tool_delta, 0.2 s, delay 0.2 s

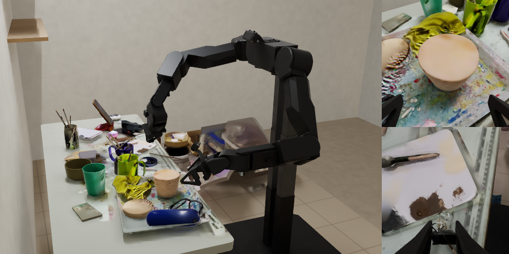R -196 762 1919, -29 83 48, 86 0 52, 26. L -14 733 1472, -84 50 22, 26 2 96, 99. Camera 833, 0 34 94, 100 0 0

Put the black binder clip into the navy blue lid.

R452467473510500486474 L500500500500500500501
